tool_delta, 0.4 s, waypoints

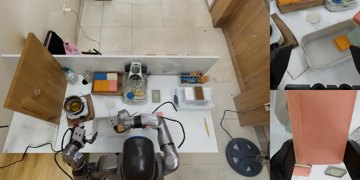R -47 907 160, 1 100 2, -39 -1 92, 55. L -244 853 93, 35 60 72, 92 -8 -38, 82. Camera 1037, 1 93 37, 100 -1 0

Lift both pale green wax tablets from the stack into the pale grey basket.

R450495505501499442489 L500500500500500500501
